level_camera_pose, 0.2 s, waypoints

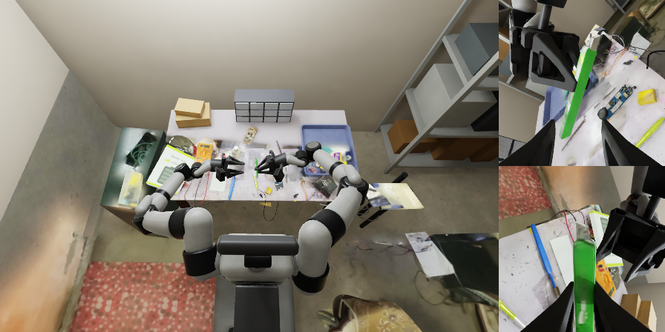R 25 1033 523, -90 40 -19, -44 -81 39, 15. L -45 1031 532, 99 17 -2, -14 76 -63, 38. Camera 1205, -1 89 46, 100 1 0
R506758381410540481456419539015 L489758383599517498486576437038

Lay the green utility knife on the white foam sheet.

R507756380407533484464418544000 L492757384600508498493577436038
